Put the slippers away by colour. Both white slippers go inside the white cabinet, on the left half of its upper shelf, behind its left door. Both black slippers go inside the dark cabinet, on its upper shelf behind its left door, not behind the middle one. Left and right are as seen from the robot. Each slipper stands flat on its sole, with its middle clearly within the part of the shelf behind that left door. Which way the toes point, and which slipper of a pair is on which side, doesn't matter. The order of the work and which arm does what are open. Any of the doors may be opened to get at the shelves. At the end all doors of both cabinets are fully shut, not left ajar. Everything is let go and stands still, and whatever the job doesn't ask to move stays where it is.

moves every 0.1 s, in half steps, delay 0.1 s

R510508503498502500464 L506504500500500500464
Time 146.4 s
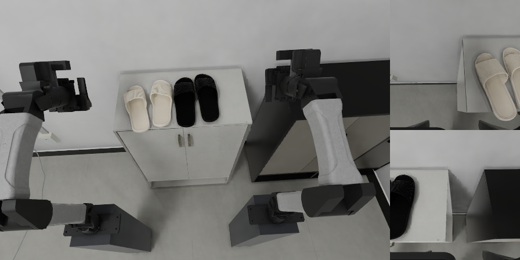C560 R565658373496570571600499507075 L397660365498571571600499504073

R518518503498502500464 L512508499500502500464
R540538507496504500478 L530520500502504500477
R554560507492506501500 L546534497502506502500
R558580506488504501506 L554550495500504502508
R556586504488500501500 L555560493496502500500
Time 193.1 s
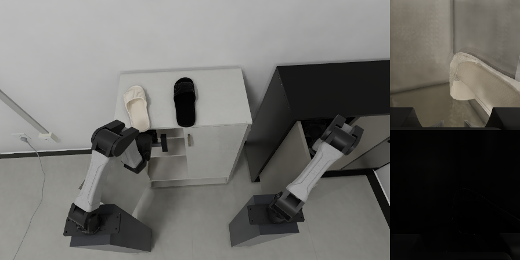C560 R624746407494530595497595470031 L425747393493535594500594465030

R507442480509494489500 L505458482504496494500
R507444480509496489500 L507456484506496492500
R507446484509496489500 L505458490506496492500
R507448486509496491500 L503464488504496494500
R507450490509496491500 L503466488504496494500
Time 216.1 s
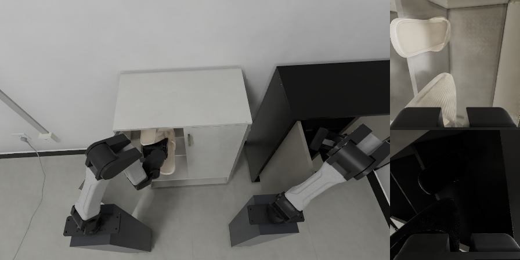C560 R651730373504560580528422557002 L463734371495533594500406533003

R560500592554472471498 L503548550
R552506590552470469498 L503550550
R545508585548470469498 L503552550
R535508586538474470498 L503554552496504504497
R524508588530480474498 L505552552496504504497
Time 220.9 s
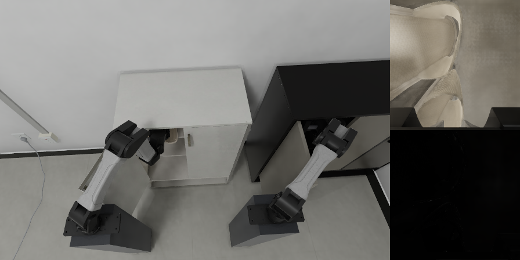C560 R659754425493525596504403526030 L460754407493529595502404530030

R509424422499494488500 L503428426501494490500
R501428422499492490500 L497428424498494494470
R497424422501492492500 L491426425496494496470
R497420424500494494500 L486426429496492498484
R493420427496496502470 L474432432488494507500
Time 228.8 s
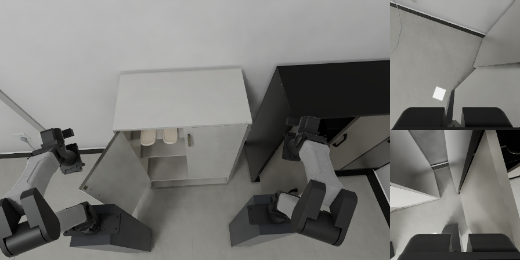C560 R586718339509592538598499479000 L381722328484592535593502537000

R548514465492548505500 L584504447490540493500
R562508472494546504500 L588506445488544495500
R568508476496542502500 L592508448486550495500
R571508482496540502500 L590510446486550493500
R581504493500538498500 L583510449486548495500
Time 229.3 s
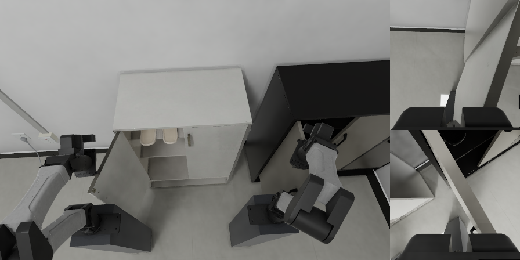C560 R595721332516594530587501450000 L397720324495591540600503506000

R592498506504538496500 L579510451486548495500
R603490523513534491500 L579512455488550497500
R612484535517532485500 L575512457490548497500
R620484538517528481500 L577512463492548497500
R620486542517524479500 L580514471494548496500
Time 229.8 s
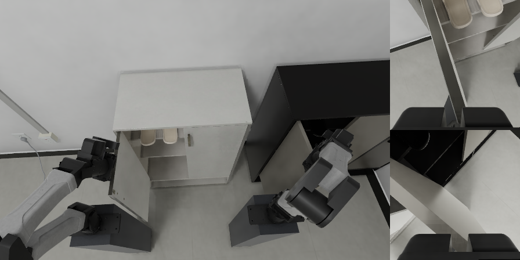C560 R608723329521595524573502431000 L413720321509591541596503471000

R621486548517520479500 L585512485498544494500
R623486550515518477500 L590510500501540492500
R623486556517514477500 L593506518505534488500
R624486560520512473500 L598498534509528485500
R622484560520512473500 L603490547513524481500
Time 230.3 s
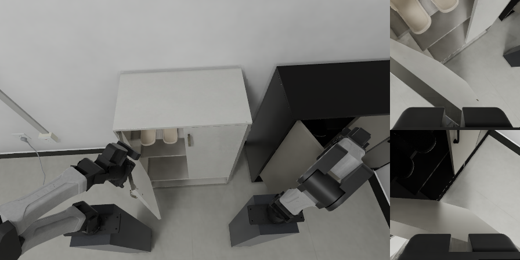C560 R624723334529592527565502424000 L427724318520592534583503444000

R620484566522508471500 L608480563521520477500
R618484572524506469500 L612474573526518472500
R617484576526506468500 L611474577528516470500
R613482581530504468500 L609472585532514470500
R613482585534504470500 L608472591534516470500
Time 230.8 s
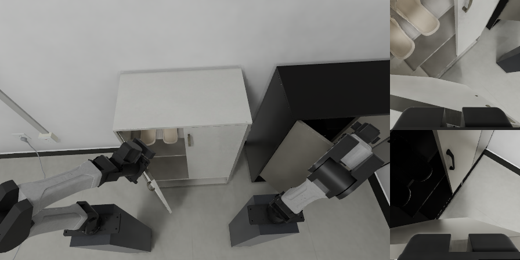C560 R637724342538587533563502423000 L440725325529588538576503435000

R609480587536502470500 L606470593536516472500
R602480595538500472500 L602468599538516472500
R596478600538500474500 L598468602538514474500
R592478604540498476500 L594466604540514474500
R583476610542498477500 L587464610540514474500
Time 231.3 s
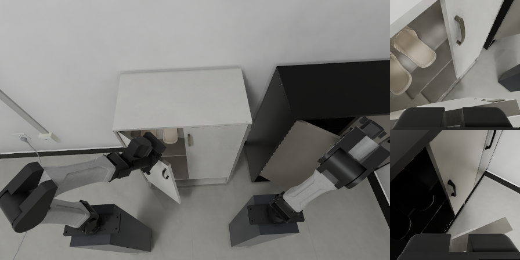C560 R651725355549576544562505422000 L454727339541577549571506430000

R575474615544498475500 L581462613542514475500
R567472616544496475500 L575462615544514475500
R555472612542496477500 L567458614544514475500
R550470603541496479500 L559458608544514475500
R542470595533498482500 L550456599537512478500
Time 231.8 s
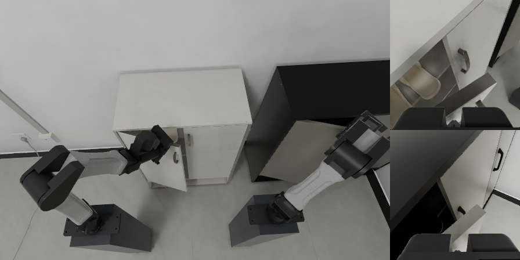C560 R659726369555563555562512423000 L463728354550564558567514427000

R536472590527498486500 L546456593531512480500
R533472582521498487500 L541458585523510483500
R531474574517498489500 L537460579519508485500
R528478564515500491500 L532462570517506489500
R526484558513502491500 L528468564513506491500
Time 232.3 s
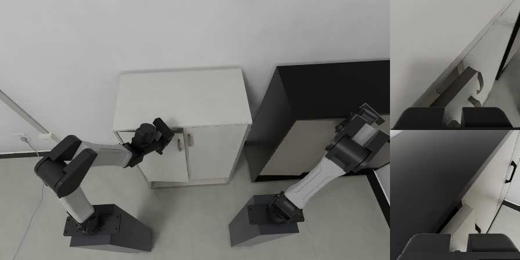C560 R662724381556555561564517425000 L466727366555555562566517427000

R521492551508502493500 L520474557510504493500
R517498549506502494500 L517480555508504495500
R517498547506502494500 L513484551506504494500
R515498551508500497500 L510484557508502495500
R509496549508496497500 L507480555510498497500
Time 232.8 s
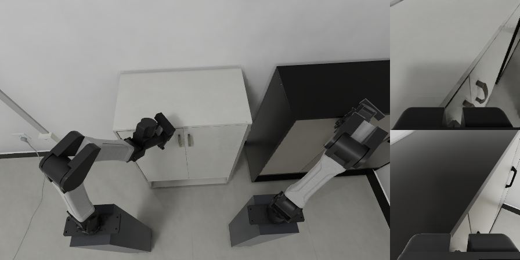C560 R664724385560554559562516423000 L469726370559554560563516424000

R505494548510494497500 L505478554512496497500
R502490536510492497500 L501472542512494497500
R498486524510490499500 L498468528512492497500
R496478496510490499500 L498458500512492499500
R492470467508490501500 L496450474510492499500
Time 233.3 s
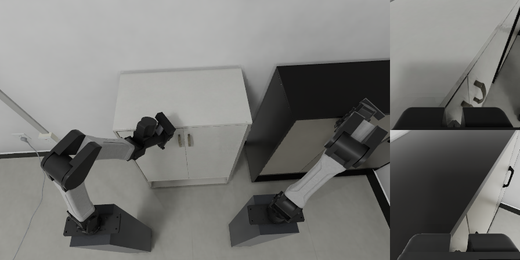C560 R664724385561555558561515422000 L469727370561554558561514422000

R490462443506490500500 L491444449508492501500
R501458456506494496500 L497454458506494498500
R511458457506496494540 L497472456500494500540
R506472462504492496540 L491492453494492502540
R501482458500492498540 L487500447492492503540
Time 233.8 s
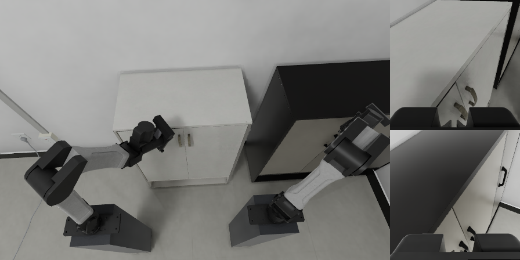C560 R663719376560553560561519423018 L470717364561549563562519424018

R503482460500492498521 L491496451494494504521
R504480466500492496500 L492496461494494504500
R500484472500492498500 L488498467494494504500
R497490478498492498500 L488502471492494503500
R497496484498492500500 L487506477492494503500
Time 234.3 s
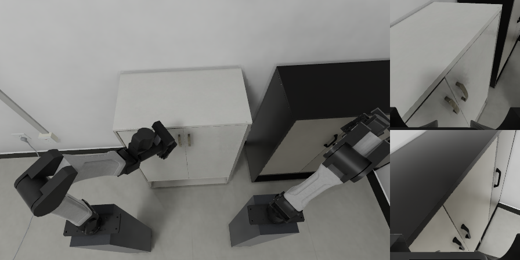C560 R663716370560552561561519423049 L470715357561549563563519425048

R497496482498492500500 L487506477492494503500
R497496480498492500500 L488506475494496504500
R498494476498494500500 L488506471494496504500
R497494478498494500500 L490504473494496504500
R497496484498494500500 L491506481494496504500
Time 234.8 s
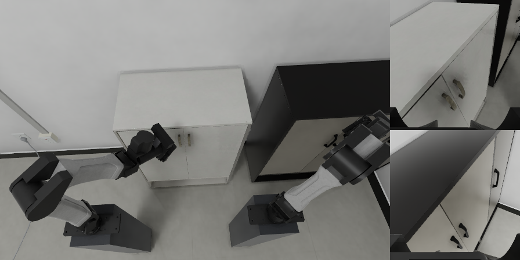C560 R664715368559552561562519424049 L470715354560549563563519425048

R495500490498494500500 L489506487494496504500
R495502492496494500500 L489508489494496504500
R494502494496494500500 L489508489494496504500
R496500494498494500500 L489508489494496504500
R498498494498494500500 L489508489494496504500
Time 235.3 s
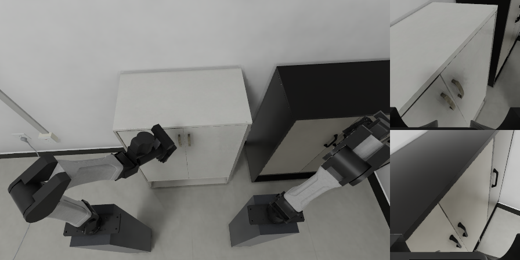C560 R664715367559552561562519424049 L470714353560549563563519425048

R498498494 L491508489494496504500
R498500494 L494506494
L496506496
hold
hold
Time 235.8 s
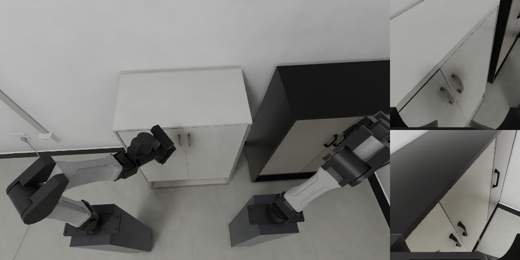C560 R663715366558552563564519425049 L469715352558552563564518426048

hold
L502496502
L502496502
hold
hold
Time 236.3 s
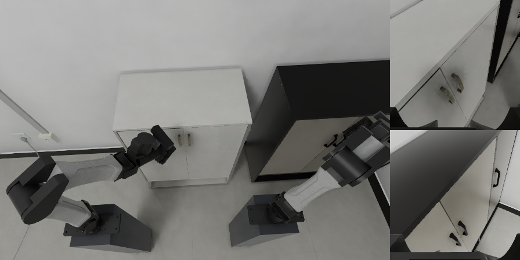C560 R663715366557553563564519426049 L469715351558552563564518426048

L502496502
L502496500
L502498502
L502498502
hold
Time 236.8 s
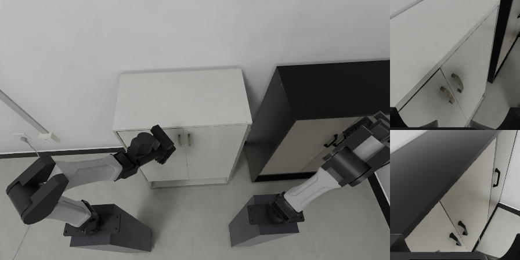C560 R663715366557553563564519426049 L469715352558552563564518426048

hold
hold
hold
hold
hold
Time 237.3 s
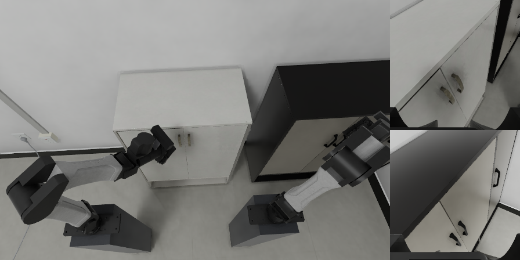C560 R663715366557553563564519426049 L469715352558552563564518426048

done
